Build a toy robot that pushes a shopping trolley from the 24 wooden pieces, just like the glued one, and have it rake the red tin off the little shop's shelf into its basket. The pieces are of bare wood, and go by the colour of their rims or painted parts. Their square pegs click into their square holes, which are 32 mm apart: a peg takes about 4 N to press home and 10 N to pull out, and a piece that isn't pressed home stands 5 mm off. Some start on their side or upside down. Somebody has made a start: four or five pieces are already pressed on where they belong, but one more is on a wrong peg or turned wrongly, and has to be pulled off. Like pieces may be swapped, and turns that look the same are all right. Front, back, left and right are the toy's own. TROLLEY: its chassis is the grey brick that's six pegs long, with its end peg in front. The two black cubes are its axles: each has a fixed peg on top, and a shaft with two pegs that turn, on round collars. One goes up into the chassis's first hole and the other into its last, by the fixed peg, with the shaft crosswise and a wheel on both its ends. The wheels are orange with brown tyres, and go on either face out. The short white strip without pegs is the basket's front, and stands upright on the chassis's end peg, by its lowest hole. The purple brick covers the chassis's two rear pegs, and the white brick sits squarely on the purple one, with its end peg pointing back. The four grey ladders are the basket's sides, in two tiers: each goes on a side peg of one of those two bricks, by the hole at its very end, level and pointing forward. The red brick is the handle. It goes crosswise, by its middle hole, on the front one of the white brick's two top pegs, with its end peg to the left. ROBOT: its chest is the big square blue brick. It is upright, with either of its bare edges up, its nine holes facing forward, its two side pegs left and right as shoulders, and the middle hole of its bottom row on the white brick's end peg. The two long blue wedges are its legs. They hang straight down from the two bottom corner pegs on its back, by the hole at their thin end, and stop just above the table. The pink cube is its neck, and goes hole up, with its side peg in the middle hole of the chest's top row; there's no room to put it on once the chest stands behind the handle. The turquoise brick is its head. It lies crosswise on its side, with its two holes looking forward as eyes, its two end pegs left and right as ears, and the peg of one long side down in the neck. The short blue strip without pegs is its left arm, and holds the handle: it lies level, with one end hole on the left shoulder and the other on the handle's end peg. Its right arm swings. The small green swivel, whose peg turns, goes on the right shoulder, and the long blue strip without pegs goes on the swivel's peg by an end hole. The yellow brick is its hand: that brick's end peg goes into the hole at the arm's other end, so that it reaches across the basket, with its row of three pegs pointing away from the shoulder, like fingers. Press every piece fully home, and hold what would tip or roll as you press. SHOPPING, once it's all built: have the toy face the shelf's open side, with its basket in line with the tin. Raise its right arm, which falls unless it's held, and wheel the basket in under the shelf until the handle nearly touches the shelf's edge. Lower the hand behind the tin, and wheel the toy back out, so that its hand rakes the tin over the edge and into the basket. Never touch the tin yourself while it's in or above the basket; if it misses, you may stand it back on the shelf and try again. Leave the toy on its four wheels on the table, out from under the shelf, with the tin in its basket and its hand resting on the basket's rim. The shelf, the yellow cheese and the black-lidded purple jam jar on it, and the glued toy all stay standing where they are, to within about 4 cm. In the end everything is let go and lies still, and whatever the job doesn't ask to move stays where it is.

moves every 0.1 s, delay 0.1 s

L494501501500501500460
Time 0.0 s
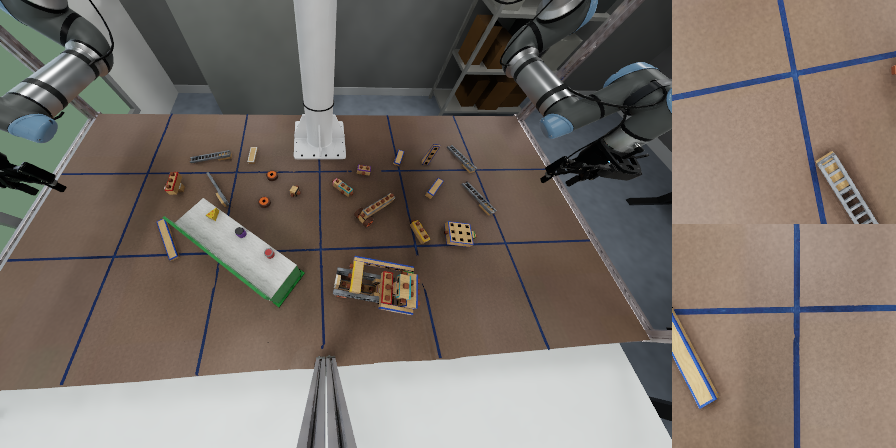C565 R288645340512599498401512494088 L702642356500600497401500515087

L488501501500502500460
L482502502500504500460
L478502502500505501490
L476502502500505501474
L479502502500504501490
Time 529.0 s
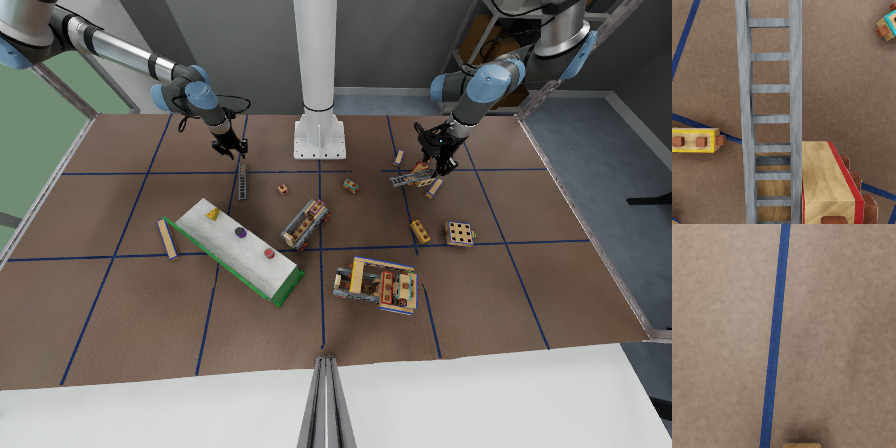C565 R399686417498599511599501515046 L592646371500600500461500592063

R501516502
R501516502
R501515502
R501514502
R501513502
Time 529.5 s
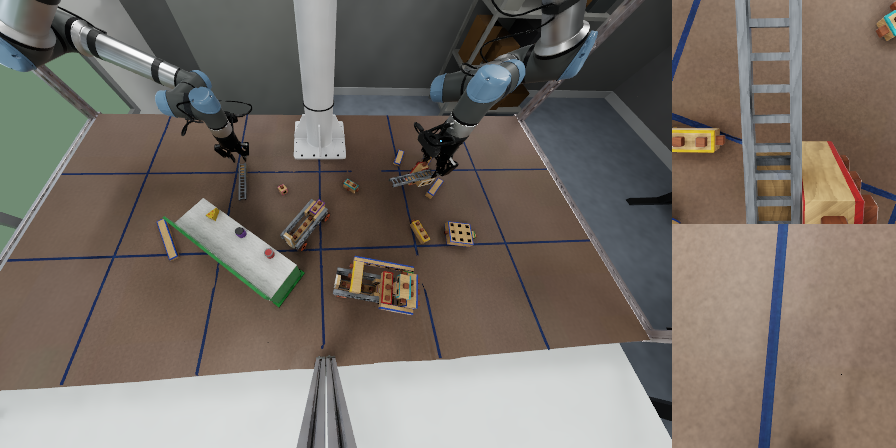C565 R399691418498599510599501514046 L592646371500600500461500592063

R501513502
R501512502
R501510501
R501509501
R501508501
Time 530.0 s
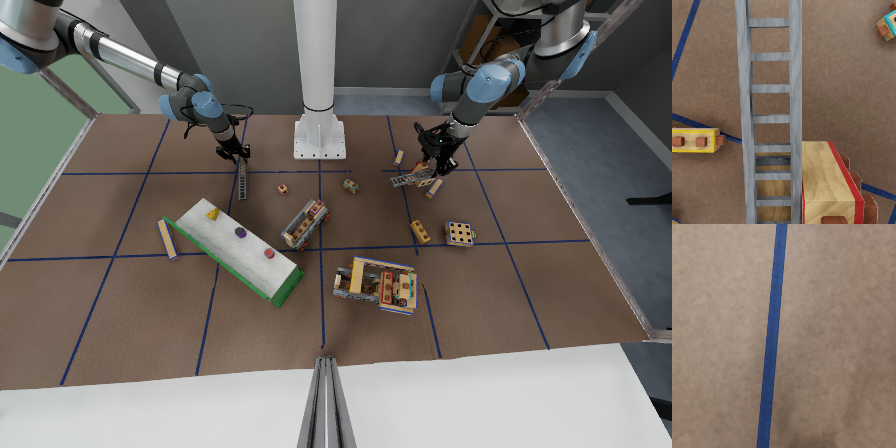C565 R399694418498599510599501514046 L592646371500600500461500592063

R501507501
R501507501
R501506501
R501506501
R501506501
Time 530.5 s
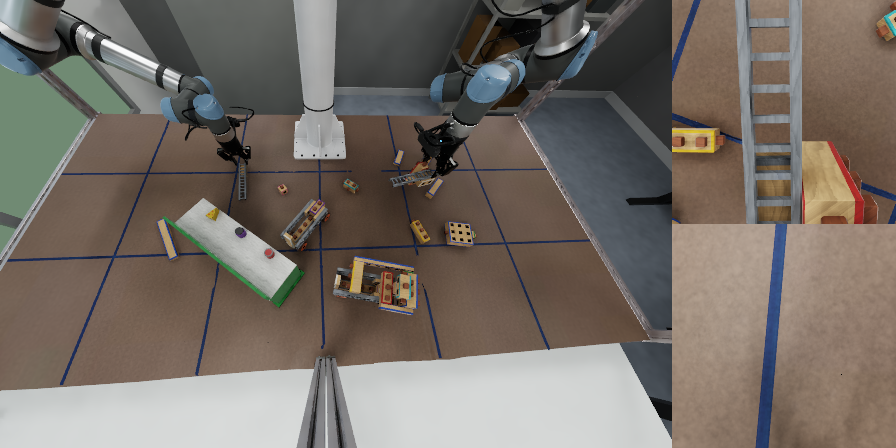C565 R399696418498599510599501514046 L592646371500600500461500592063

R501505501
R501505501
R501504501
R501504502
R501504502
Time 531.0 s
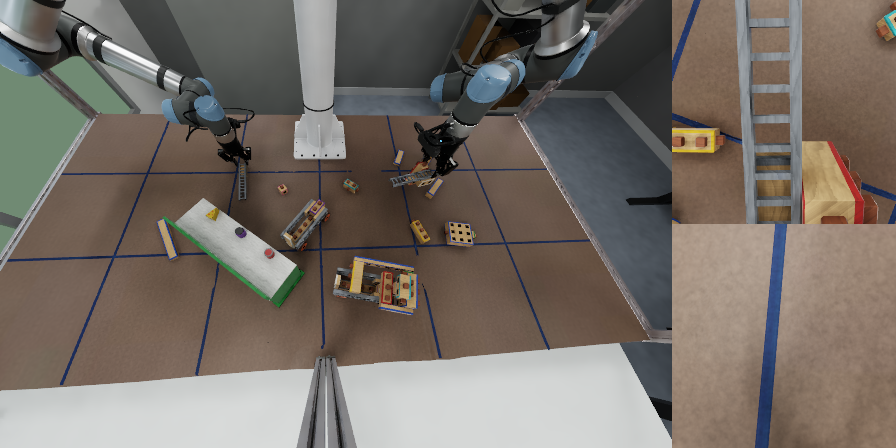C565 R399697418498599510599501514046 L592646371500600500461500592063

R501505502
R501505501
R501505501
R501505501
R501504501
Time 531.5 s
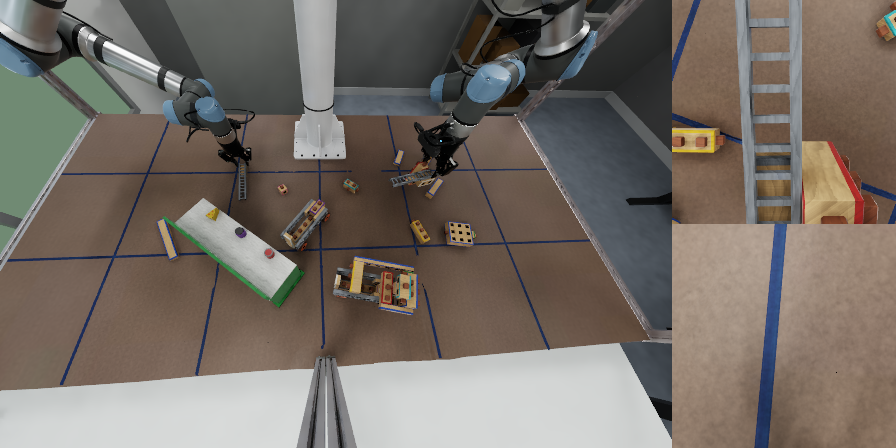C565 R399698419498599510599501514046 L592646371500600500461500592063

R501503501
R501502501
R502501501500500500460
R502501501500500500460
R501500500500500500460
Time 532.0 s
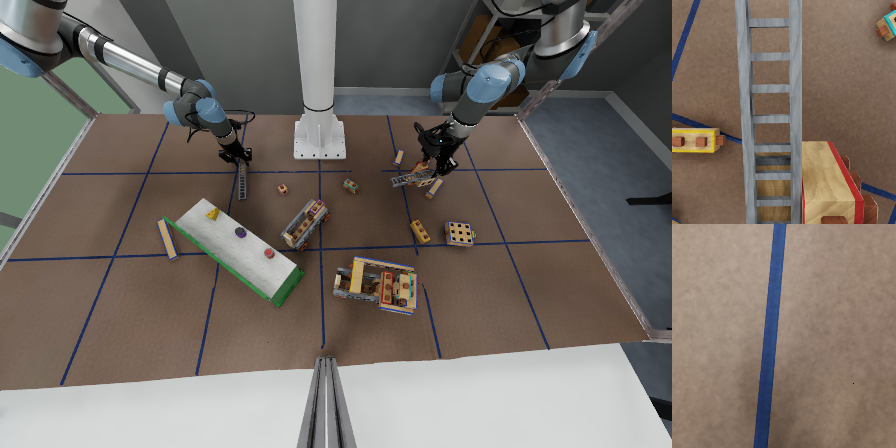C565 R399699419498599510599501514046 L592646371500600500461500592063

hold
R500500500500500500461
R499500500500500500468
R499500500500500500468
R499500500500500500468
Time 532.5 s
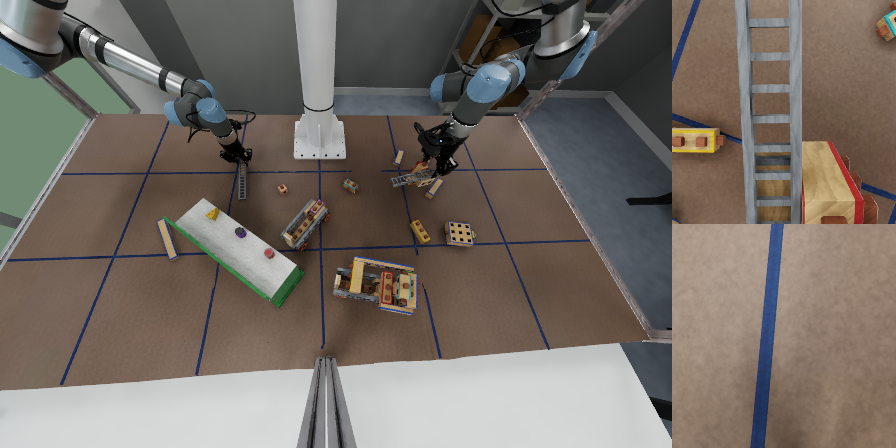C565 R399699419498599510599501514032 L592646371500600500461500592063

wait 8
R501496500 L494497500498499503490
R501492500 L488495499497497506490
R501489500 L483493499496496508490
R501485500 L479491499495495510490
R500487499 L481492500496496509490
R502484499500499498490 L482492500496496509490
R503482498499499495490 L482493500496495510490
